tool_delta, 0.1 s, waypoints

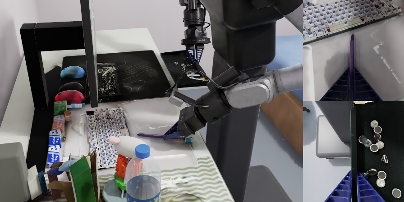R 191 640 1422, 8 86 -50, -98 -1 -18, 12. L 43 674 939, -77 63 13, 17 0 98, 9. Camera 688, 0 50 87, 100 0 0

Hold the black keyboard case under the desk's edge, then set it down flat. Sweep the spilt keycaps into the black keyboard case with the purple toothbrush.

R492587496500500500488 L499500501500500500527
